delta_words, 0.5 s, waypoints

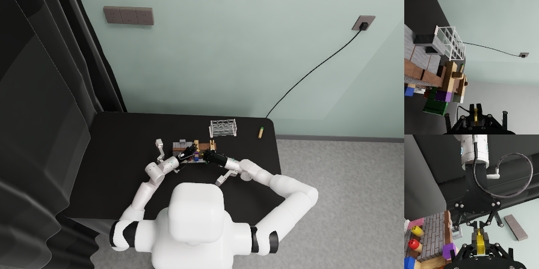R 25 1101 579, -94 -13 31, 20 -96 18, 11. L -6 1098 601, 71 26 66, 19 -97 18, 4. Camera 1309, 2 85 53, 100 -3 0

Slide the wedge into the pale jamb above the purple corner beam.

R right 1 away 1 tipaway 1 close 11 L up 1 tipaway 0 open 11
